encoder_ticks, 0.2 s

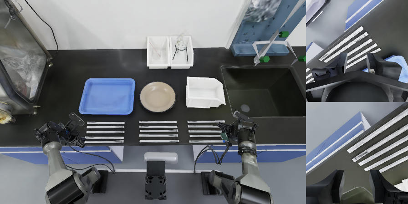R joints -16 68 -42 -7 56 23, 205 -377 126, 20 -16 -97, 59 81 -1, 40. L joints 37 68 -45 -15 66 79, 190 373 138, 25 -11 -96, 60 80 6, 38. Camera -82 -7 970, 49 2 -87, 1 -100 -1
1864,2819,1573,1974,2688,2312,40,2464,2820,1541,1878,2797,2948,38

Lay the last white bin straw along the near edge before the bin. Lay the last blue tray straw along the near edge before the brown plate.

1835,2810,1570,1994,2696,2250,40,2490,2852,1537,1866,2809,2947,40
